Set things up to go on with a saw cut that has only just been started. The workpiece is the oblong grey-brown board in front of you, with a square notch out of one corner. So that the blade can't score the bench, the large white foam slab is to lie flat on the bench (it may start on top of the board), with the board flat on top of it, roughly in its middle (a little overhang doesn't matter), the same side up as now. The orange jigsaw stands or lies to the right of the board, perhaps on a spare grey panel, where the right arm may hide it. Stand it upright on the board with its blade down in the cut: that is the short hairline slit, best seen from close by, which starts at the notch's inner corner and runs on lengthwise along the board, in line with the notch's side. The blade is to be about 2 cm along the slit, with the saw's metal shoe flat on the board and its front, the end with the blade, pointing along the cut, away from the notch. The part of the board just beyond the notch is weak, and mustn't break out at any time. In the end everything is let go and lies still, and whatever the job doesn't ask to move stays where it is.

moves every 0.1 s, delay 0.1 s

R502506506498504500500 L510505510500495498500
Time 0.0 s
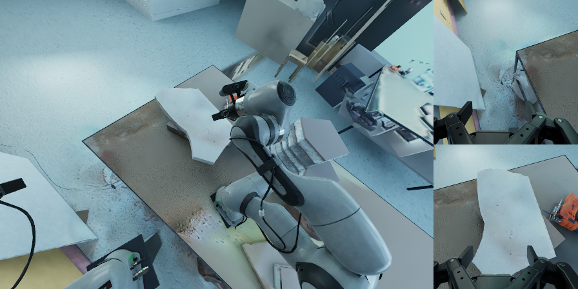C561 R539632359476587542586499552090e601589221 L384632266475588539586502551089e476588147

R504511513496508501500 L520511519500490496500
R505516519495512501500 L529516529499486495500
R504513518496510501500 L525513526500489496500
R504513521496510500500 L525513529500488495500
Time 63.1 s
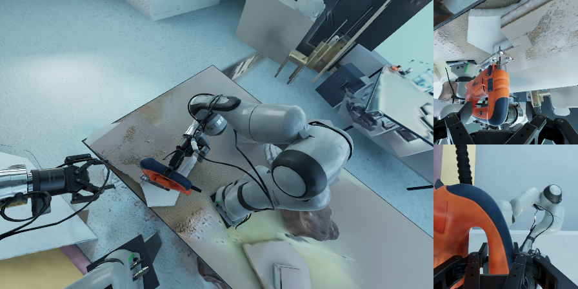C561 R487640282457497410504400502047e574561280 L444643285572559537455499589089e459570164

R500494499
R498501502
R497503503
R497503504
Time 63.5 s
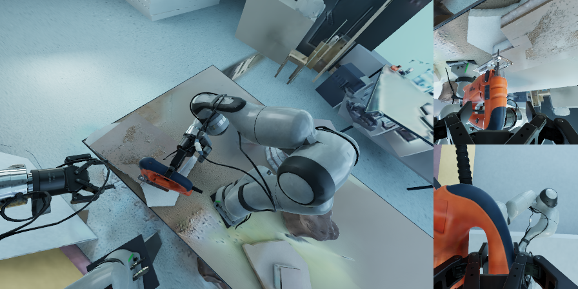C561 R488636281457496410508400501047e576561278 L444643285572559537455499589089e459570164

R496503504
R497503504
R497503504
R497502503
R498500503
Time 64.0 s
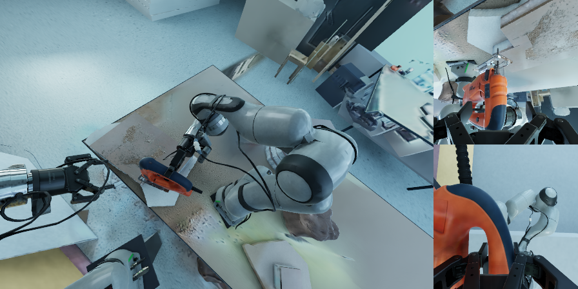C561 R488637281457495410507400503047e576561278 L444643285572559537455499589089e459570164

R498499502
R499498501
hold
hold
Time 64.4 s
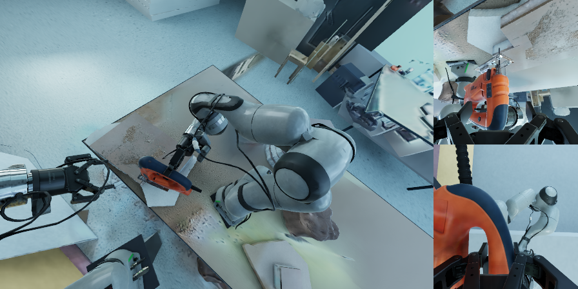C561 R487637282457495410507400502047e575561279 L444643285572559537455499589089e459570164

R501500498
R501500498
R501500498
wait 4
R499504499500504499490
R497508500501507498490
R495511500502511497490
R494514500503514497490
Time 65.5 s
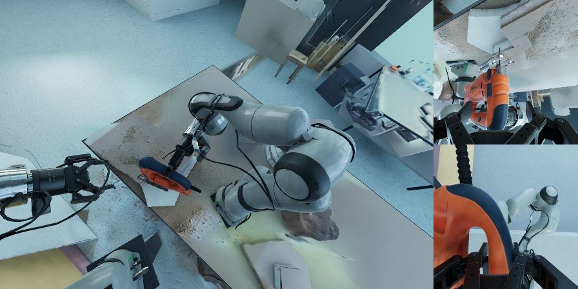C561 R486638282456495411506400502047e575561279 L443643285572559537455499589089e459570164

R496514500504515496490
R498512499504515496490
R501515499504512497490
R502519500503509498490
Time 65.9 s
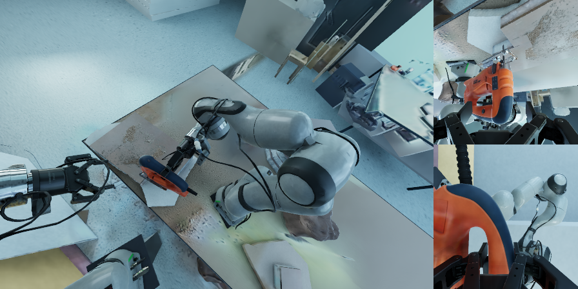C561 R484642283446498416503400500047e577561277 L443643285572559537455499589089e459570164

R504525502503506499490
R504529505502505500490
R504533507502504501490
R504536509502503501490
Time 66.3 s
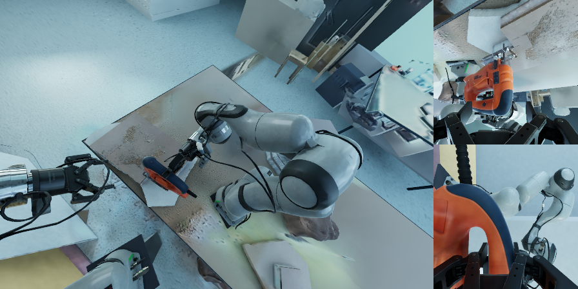C561 R485648283442500419501400499047e577561276 L443643285572559537455499589089e459570164

R503531511
R503525513
R502517514
R502511516
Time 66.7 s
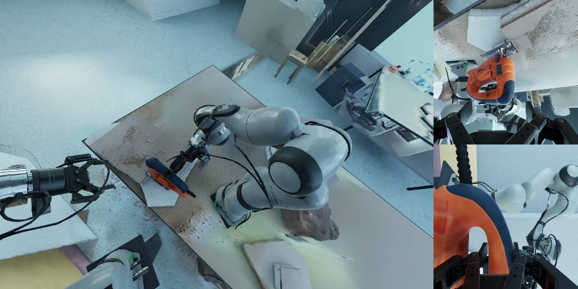C561 R485655285439500420501400500047e572561282 L443643285572559537455499589089e459570164

R500508515503499501490
R498506513503498501490
R497505511503498501490
R495505509502498501490
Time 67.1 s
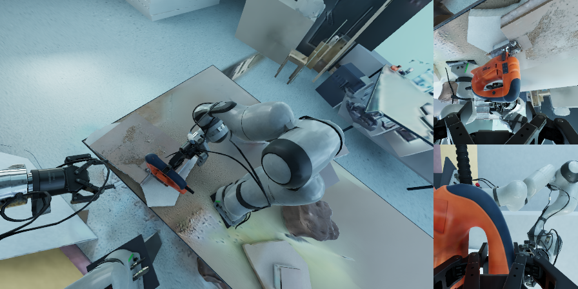C561 R483656290439500421501400499047e569562286 L443643285572559537455499589089e459570164

R493505508502498501490
R491505506
R493504504
R492504503
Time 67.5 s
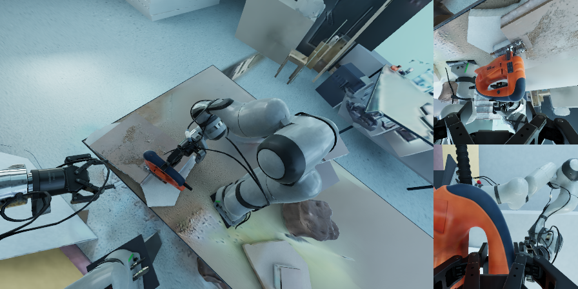C561 R481657293439501421501400498047e567562289 L443643285572559537455499589089e458570164

R493504503
R492504502
R494506501
R497509499
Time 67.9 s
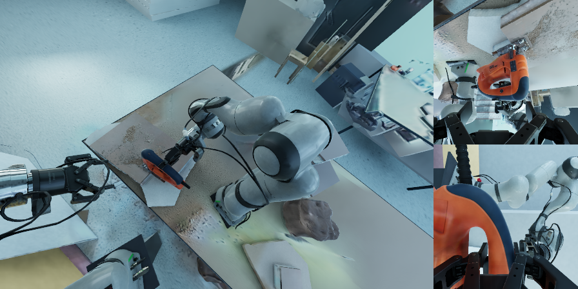C561 R478657295439501421501400498047e565563291 L444643285572559537455499589089e458570164

R499510497
R500509496
R500508496
R500508496
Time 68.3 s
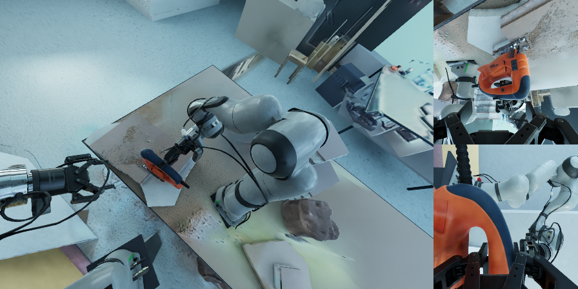C561 R478658295439500420501400499047e564563292 L444643285572559537455499589089e458570164

R500508496
R500507497
R500507498
R500506499
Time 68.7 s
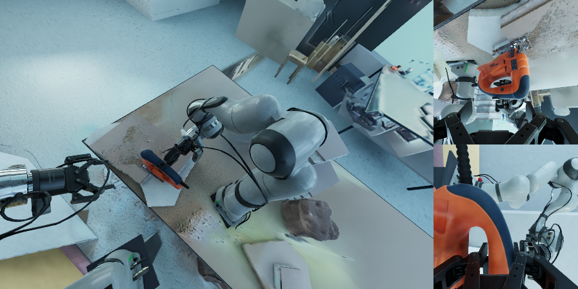C561 R478659294440500420503400498047e563563292 L444643285572559537455499589089e458570164

R500505499
R500505500
R500505500
R500505500
R500505500
R500505500
R500505501
R500504501
R500504501
R500504501
R500504501500500499517
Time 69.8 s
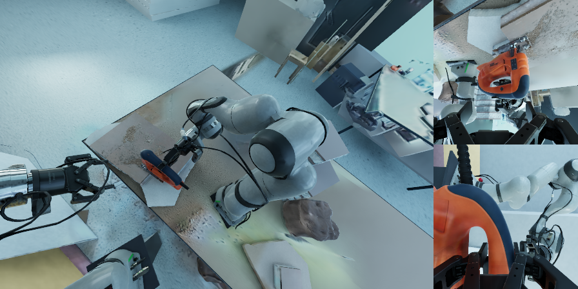C561 R478659294440500420503400497047e563563293 L444643285572559537455499589089e458570164

R500504501500500499517
R500504501500500499517
R501504501500500499513
R503505499
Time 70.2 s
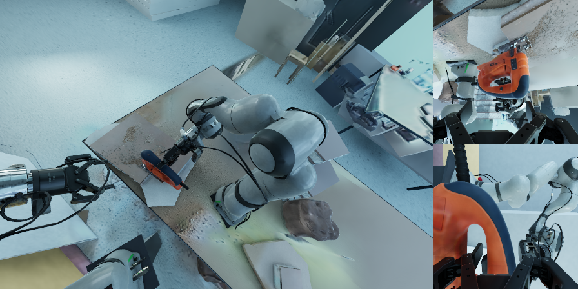C561 R477659295440500420503400498064e563563293 L444643285572559537455499589089e458570164

R504506498
R504505498
R503504498
R503503498
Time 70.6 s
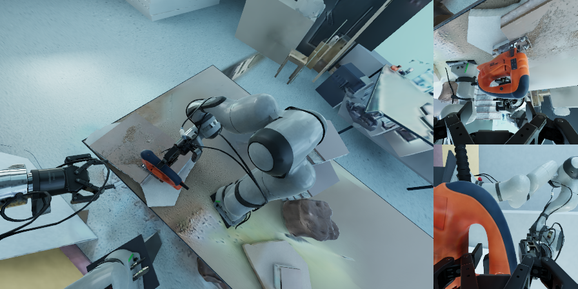C561 R477659295440500420502400499064e562564293 L443643285572559537455499589089e458570164

R503502498
R503502498
R503502498
R503502498
R503502498
R503501498
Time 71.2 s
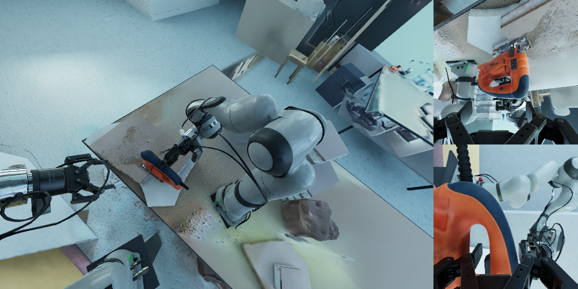C561 R477660294440500420502400498064e562564294 L443643285572559537455499589089e458570164

R502501499
hold
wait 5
R505498507
R510498514
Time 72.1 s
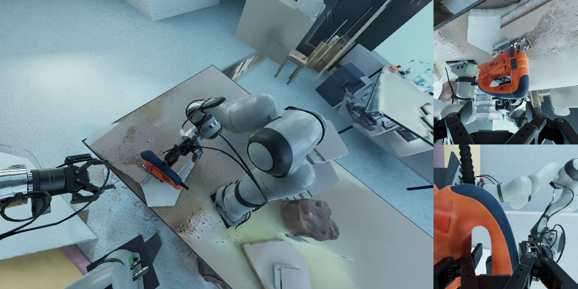C561 R478660294440501420502400498064e562564294 L443643285572559537455499589089e458570164

R515497521
R516495526
R519493532
R520493534
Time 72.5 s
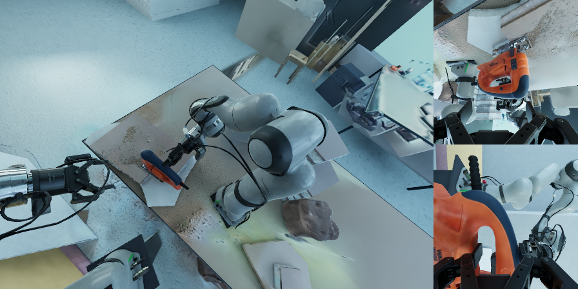C561 R482661298440503420501400496064e563564294 L443643285572559537455499589089e458570164

R517493531
R514494529
R511496525497498501500
R510498523497498500500
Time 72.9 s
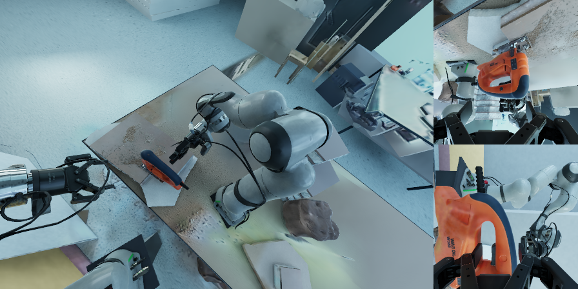C561 R488660305439503421501400495064e565564296 L443643285572559537455499589089e458570164

R508498521497498500500
R507498519497498501500
R506498517497498501500
R506498516497499501500
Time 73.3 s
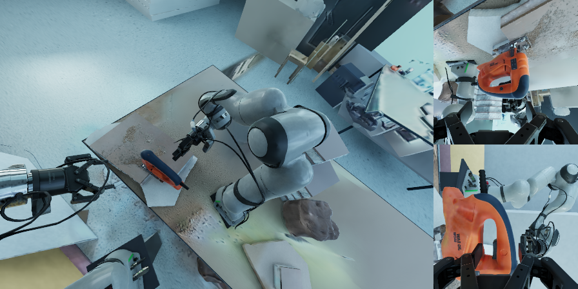C561 R490660309439503421501400495064e565565298 L443643285572559537455499589089e458570164

R506498515497499501500
R507497515497499501500
R505497513498498501500
R503498511
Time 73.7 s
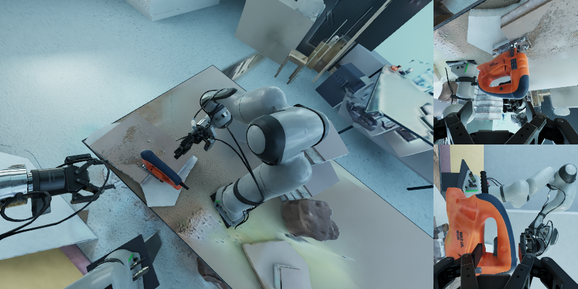C561 R492659312439503421501400495064e565565299 L443643285572559537455499589089e458570164

R502498509498498501500
R501498507497498501500
R501498507497499501500
R501498507497499501500
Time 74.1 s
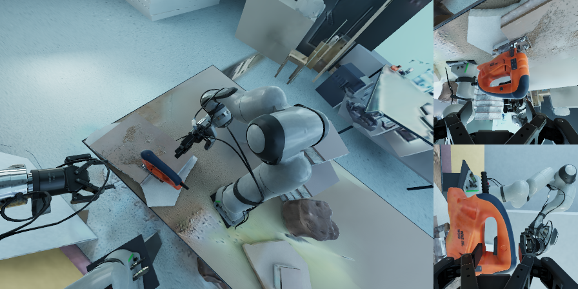C561 R492659312439503421501400495064e565565300 L443643285572559537455499589089e458570164

R501499507
R501500505
R501500503
hold
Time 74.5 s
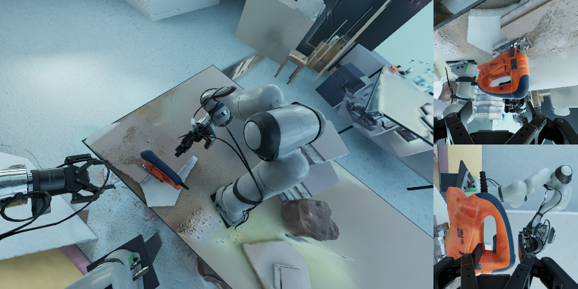C561 R493659314440501420502400498064e564566302 L443643285572559537455499589089e458570164

hold
hold
R500499498
hold
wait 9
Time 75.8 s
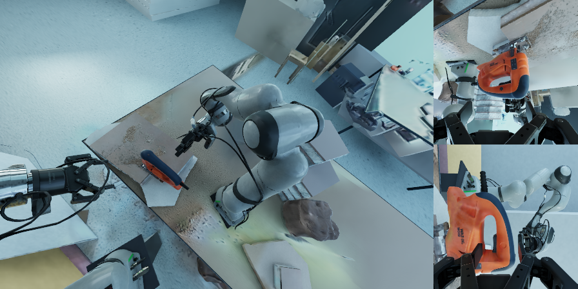C561 R493659315440500420502400498064e563566303 L443643285572559537455499589089e458570164

hold
hold
hold
hold
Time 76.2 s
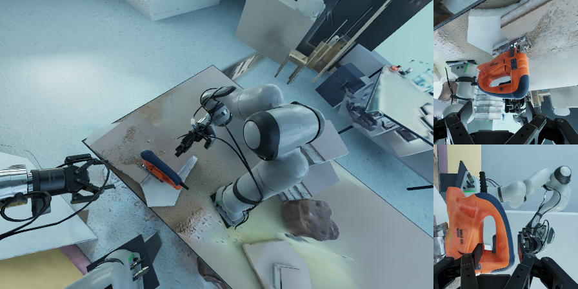C561 R493659314440500420502400498064e563566302 L443643285572559537455499589089e458570164

hold
hold
hold
hold
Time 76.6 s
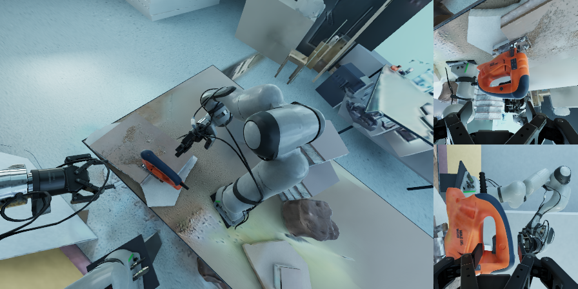C561 R493659314440500420502400498064e563566302 L443643285572559537455499589089e458570164

done
